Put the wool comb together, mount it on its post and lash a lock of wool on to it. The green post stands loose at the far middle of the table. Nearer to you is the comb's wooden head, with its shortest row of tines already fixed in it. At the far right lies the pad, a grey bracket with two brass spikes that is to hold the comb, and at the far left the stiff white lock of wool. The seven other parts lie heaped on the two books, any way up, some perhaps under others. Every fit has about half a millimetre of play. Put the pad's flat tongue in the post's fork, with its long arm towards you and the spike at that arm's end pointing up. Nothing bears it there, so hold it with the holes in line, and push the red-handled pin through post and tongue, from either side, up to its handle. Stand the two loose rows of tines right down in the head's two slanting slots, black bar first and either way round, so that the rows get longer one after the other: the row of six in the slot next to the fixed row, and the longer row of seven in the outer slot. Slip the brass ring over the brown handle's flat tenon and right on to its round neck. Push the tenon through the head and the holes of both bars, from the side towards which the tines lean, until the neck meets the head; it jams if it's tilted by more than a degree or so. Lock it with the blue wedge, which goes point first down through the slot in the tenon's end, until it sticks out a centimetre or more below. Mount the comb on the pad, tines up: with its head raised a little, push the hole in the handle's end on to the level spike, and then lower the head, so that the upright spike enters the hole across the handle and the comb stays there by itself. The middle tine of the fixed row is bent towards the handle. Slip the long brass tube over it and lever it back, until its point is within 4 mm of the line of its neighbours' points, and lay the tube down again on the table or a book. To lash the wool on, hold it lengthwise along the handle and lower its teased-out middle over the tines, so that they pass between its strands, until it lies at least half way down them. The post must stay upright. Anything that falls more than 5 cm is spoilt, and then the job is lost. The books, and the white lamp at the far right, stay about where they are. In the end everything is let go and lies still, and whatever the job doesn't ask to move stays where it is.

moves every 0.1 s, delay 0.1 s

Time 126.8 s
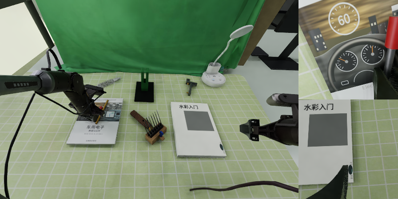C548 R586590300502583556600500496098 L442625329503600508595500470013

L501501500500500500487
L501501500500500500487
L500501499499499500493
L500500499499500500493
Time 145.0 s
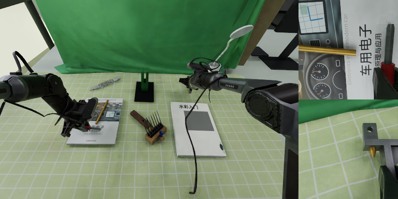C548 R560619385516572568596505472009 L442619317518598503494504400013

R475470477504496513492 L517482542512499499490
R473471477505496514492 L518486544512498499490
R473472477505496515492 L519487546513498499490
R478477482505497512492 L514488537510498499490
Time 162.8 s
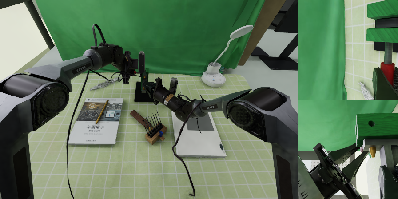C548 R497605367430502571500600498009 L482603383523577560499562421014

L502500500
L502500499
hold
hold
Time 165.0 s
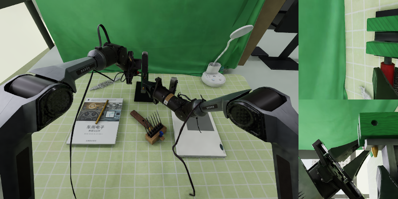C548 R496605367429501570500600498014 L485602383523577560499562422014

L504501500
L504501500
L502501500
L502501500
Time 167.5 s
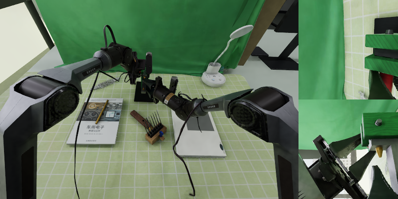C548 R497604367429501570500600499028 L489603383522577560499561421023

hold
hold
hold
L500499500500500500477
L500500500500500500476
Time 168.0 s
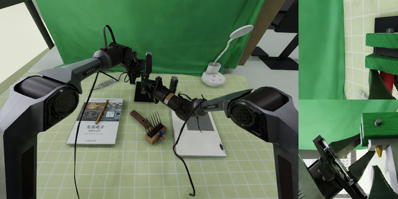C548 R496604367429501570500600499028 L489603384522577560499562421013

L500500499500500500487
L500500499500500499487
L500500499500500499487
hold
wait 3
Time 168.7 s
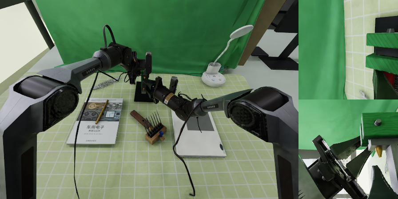C548 R496604367429501570500600499028 L489603383522577560499562421013

L501500500500500500509
L502500500
L502500499
L503500499
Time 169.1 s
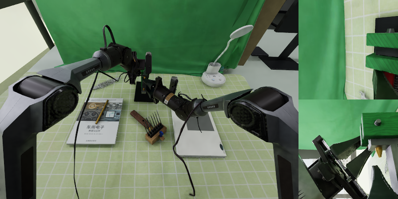C548 R496604367429501570500600499028 L489603383523577560499562421014

L503500500
L503500500
L503500499
L502500500
L502500500
L502500500
L502500500
L502500500
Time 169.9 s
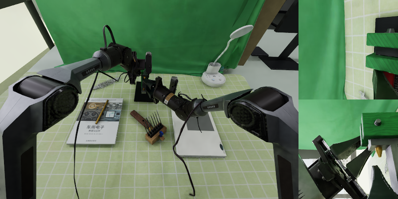C548 R496604367429501570500600499028 L489603383522577560499562421014

L502500500
hold
hold
hold
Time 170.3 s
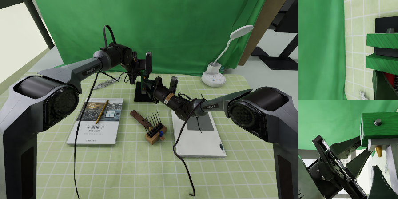C548 R496604367429501570500600499028 L489603383522577560499562421014

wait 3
L500500500500500500514
L500500500500500500510
hold
L499502499
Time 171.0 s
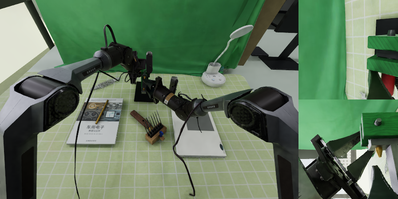C548 R496604367429501570500600499028 L489602384523577560499562422024

L499502499
hold
hold
hold
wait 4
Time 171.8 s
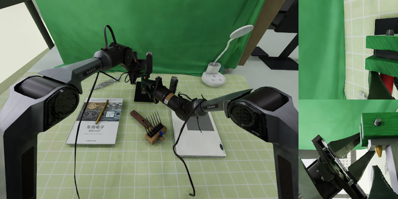C548 R497604367429501570500600499028 L489603383522577560499562421024

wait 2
R503500497 L499495498
R507501493 L498492495
R515500485 L495483488
R522495479 L492476482500499500500
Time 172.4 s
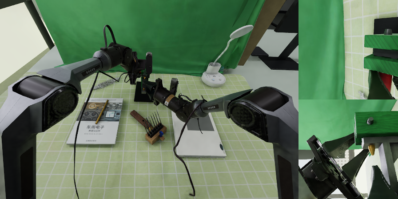C548 R498607365429504570502600496028 L489602382522577560499562421024

R525489478505499498540 L489478479498495499540
R525486478507498494540 L486485479495491498540
R523485478510496488540 L481498480491485497525
R522486477512494484537 L478508481489481496506
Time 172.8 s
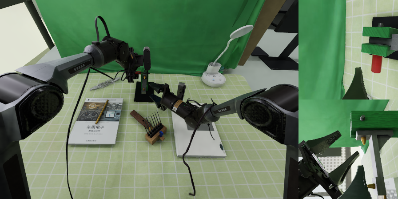C548 R506606357428507569509600499075 L486595376520578560508559420063

R521487476513493481524 L477512482488478495500
R520490476513492480509 L476513483488477495500
R519494475513492478500 L475512484488477495500
R518496475513493478500 L474511484489477495500
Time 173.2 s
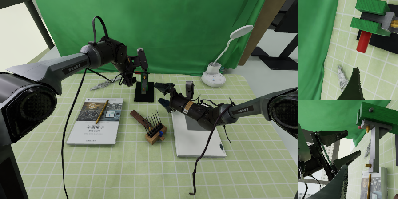C548 R512603350425513565526596512099 L481598371513583554528550418063

R517498474513493478500 L473511484489476494500
R516499475512493478500 L472512484488476494500
R513500474512493478500 L472512483488476495500
R511502473512492477500 L472512483488476495500
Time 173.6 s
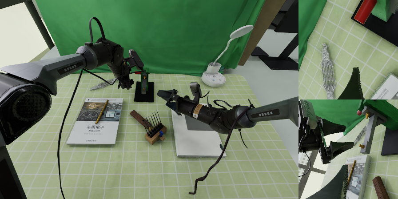C548 R517603340424524560549582529099 L473603366505589546554536424063

R509504473512492478500 L473512482488476495500
R507506473512492478500 L474511482488476494500
R504508473512493478500 L475511482488476494500
R502509472512493478500 L475511482487476493500
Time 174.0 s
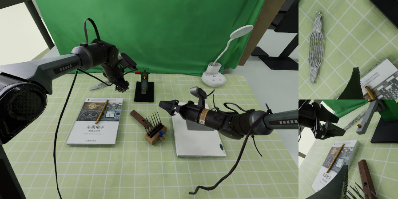C548 R520605332426536557564563544099 L466606361499593536574525437063

R500510472512493478500 L475511481487476493500
R500511473512494479500 L476512480487476493500
R499512473512494479500 L476512480487477494500
R498513473512494479500 L477511480488477494500
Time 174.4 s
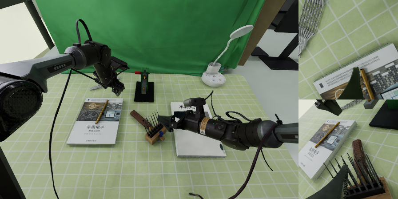C548 R520609323430545555571542556099 L460609357498597526588514454063

R497513475511495481500 L478510481488478494500
R497512478510496483500 L480509483489480494500
R498508484508498487500 L484507486491484495500
R499506488506498490500 L489505489493489497500
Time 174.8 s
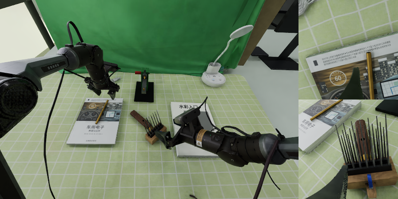C548 R518614313437554556573516566099 L453613352500599515597503476063

R499505490505499492500 L493503491495493498500
R499504491504499494500 L494502492496495499500
R499503492503499495500 L495502493496496499500
R500503493503499495500 L494501494496496499500
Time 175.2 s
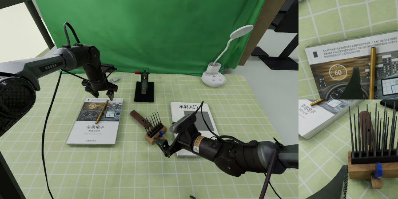C548 R517616310440556557572507569099 L452614351501599513598501482063

R500502496502500497500 L495501494497497499500
R500502496502500497500 L496500495497498499500
R500503495502500497500 L496500496
R500503495501500497500 L497500496
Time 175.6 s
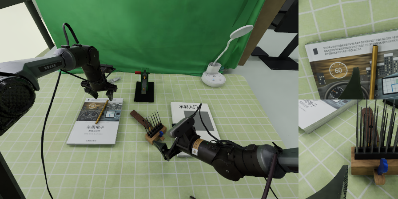C548 R517617308442557558571501570099 L452614350501599512599501484063

R501502497 L497500496
L497499497
L498499498
hold
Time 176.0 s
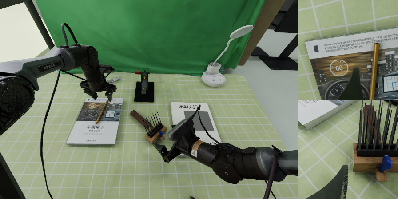C548 R517617308443558558571500570099 L451614349502600509599500485063

hold
hold
hold
hold
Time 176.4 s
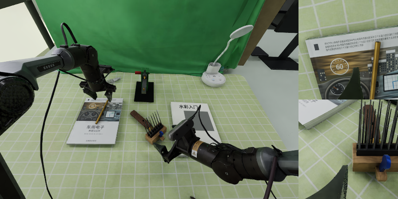C548 R517618307443558558571500570099 L451614349502600509599500485063

R496502504 L501504501500500500460
R493505508 L501509501500500500460
R487509514 L501516502500500501475
R483509518502500501500 L501521501499500501494
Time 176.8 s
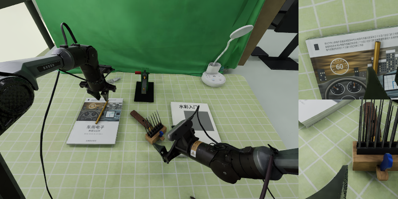C548 R516620308444560557572500570099 L451614349502600509599500485024

R483506518503500502500 L501523502
R485504516503500502500 L501522501
R487502514502500502500 L501520501
R489502512502500502500 L500517502
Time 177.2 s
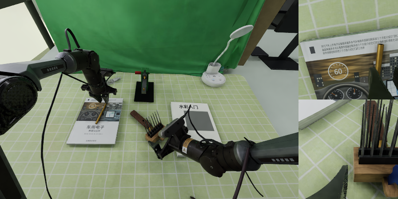C548 R512623312444560558572499570099 L451618349502600509599500485024

R490501511502500502500 L500516502
R491501511502500502500 L500516502
R491501511502499502500 L500516501
R493499509502499502500 L500514501
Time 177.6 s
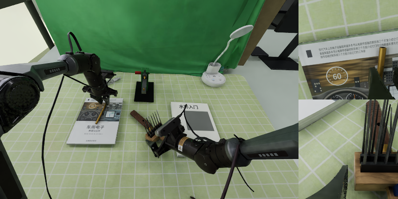C548 R510625314444560558572499570099 L451621349502600509599500485024

R494498508502500502500 L499513501
R494498508 L499512501
R494498508502500502500 L499511500
R495497507 L499510500
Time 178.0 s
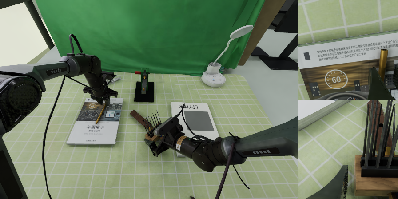C548 R509626315444560558571499570099 L451623349502600509599500485024

R496496506 L499509500
R497496505 L499509500
R497496505 L499509500
R497496505 L499507500
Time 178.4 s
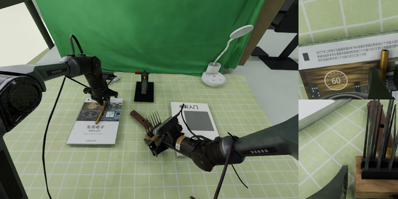C548 R509626315444559558571499570099 L451624349502600509599500485024

R498497504 L500504500
R498498503 L500502500
R499499501
hold
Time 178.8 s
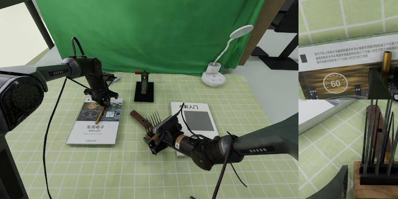C548 R508625317443558559571499570099 L451625349501600508599500485024

hold
hold
R500500500500500500460 L500500500500500500476
R500500500500500500460 L500500500500500500476
R500500500500500500460 L500500500500500500489
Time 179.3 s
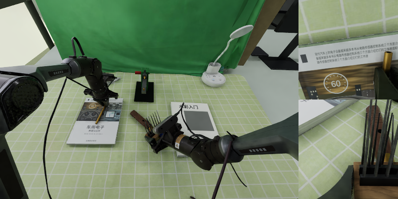C548 R508625317443558559571499570086 L451625349501600509599500485008

R500500500500500500460 L500500500500500500493
R500500500500500500460 L500500500500500500493
L500500500500500500493
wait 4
R500495500
R500490501
R502477500501501501490
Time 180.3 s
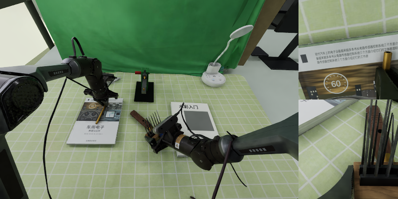C548 R508625316443558558571499570086 L451625349501600509599500485008

R503464500502501503490
R507454499505502506490
R511450498507503508490
R515451497507504509490
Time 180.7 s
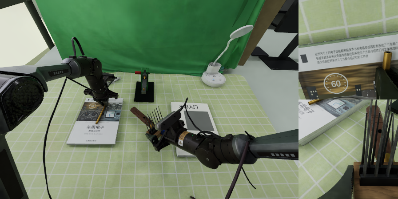C548 R510615315442555560572501569086 L451625349501600509599500485008

R515451495506503510490 L500497500
R513450494505503512490 L500494500
R511449493504503513490 L500491500
R506461495503502510490 L500491500
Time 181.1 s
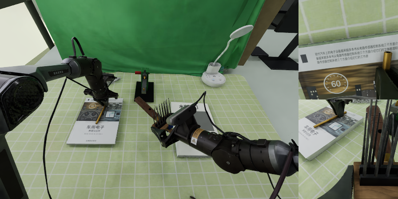C548 R514600313439545565574506567086 L451625349501600509599500485008

R497456496499500511490 L503480501501502498493
R488447495494499513490 L504469502503503497493
R477446502488500510490 L510462506506508494493
R469449510485502506490 L517459509510512490493
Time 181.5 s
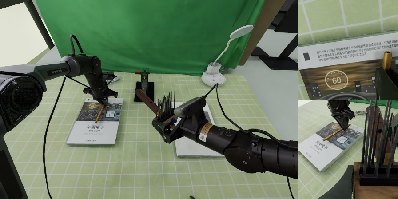C548 R512588312435544562574519565086 L452620350503599510598499483008

R469465519484506499490 L523461511512516487493
R472479523483510494490 L524463511513518486493
R479492528485515491490 L525464514515519486493
R485497531489519489490 L525465516516518485493
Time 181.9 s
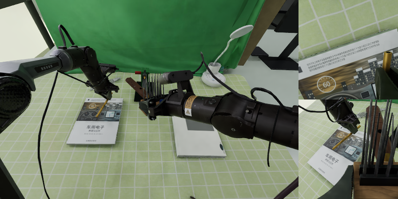C548 R503581319440556558579527555086 L458613351516597516594490467008

R490499530492520489490 L525466516516518485493
R492500529494521489490 L524467516516518485493
R494501525497522490490 L524469516516518485493
R495502522499523490490 L524470515517518485493
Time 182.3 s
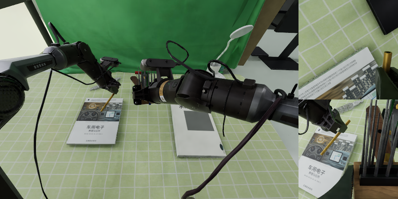C548 R498584330466571562594518530086 L466606355538590524581481444008

R496504514501523490490 L524472515517518485493
R497506509502522489490 L524474515516518486493
R498507502503518490490 L523477514515517486493
R499507498503514491490 L521481513513515487493
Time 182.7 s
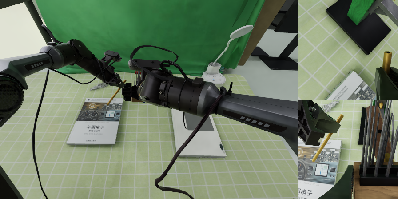C548 R496589334490574567600507507086 L474600359555578528565480427008

R500503497503510493490 L516485509510512490493
R502499500504507496490 L512487506507508492493
R503497504505504498490 L508488503505506494493
R503497505505503499490 L506488503504505495493
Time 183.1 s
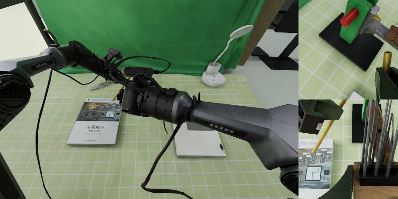C548 R494593333500572569600501500086 L478599362564571529557482420008

R503499506505502498490 L505488503504504496493
R503498504504501498490 L504489502503503496493
R503498504504500498490 L503490501502502497493
R503498505504500499490 L503491501501502497493
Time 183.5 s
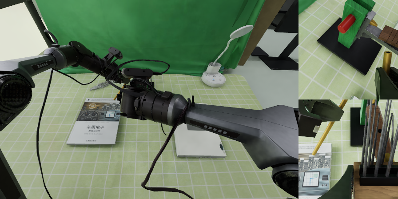C548 R495594335502570571600500498086 L478598362566570529554483418008

R502498504503500499490 L502491501
R503497503 L502491501
R503496502 L501492500
R503495502 L501495500
